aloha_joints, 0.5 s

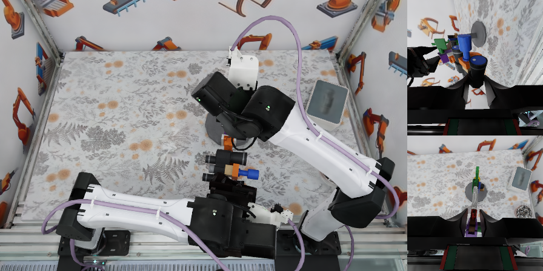R joints 60 89 105 -74 48 49, 263 -84 324, 82 -7 -56, -8 -100 1, 31. L joints -99 105 105 -77 -56 8, 85 -50 264, 78 -26 -57, -58 4 -81, 37. Camera -177 -3 948, 50 -1 -87, 0 -100 1
[-1.735, 1.836, 1.835, -1.347, -0.970, 0.147, 0.40, 1.040, 1.546, 1.838, -1.284, 0.832, 0.848, 0.34]

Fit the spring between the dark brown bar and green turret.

[-1.737, 1.828, 1.813, -1.324, -0.948, 0.150, 0.00, 1.069, 1.587, 1.993, -1.401, 0.879, 0.898, 0.35]
